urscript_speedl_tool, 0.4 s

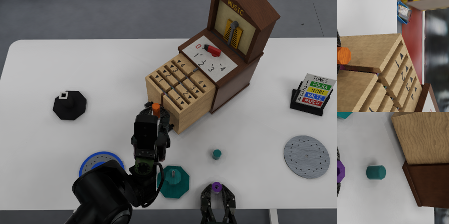R 127 843 178, 7 38 92, 100 0 -8, 27. L -39 755 373, 7 43 90, 100 0 -8, 20. Camera 858, -1 90 44, 100 1 0

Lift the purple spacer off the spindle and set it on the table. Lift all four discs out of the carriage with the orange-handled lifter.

speedl(in_tool([-0.003, 0.001, 0.000, 0.00, 0.00, 0.00]), a=5) # right
rq_move(137) # right
speedl(in_tool([-0.001, 0.000, 0.000, 0.00, 0.00, 0.00]), a=5) # left
rq_move(255) # left
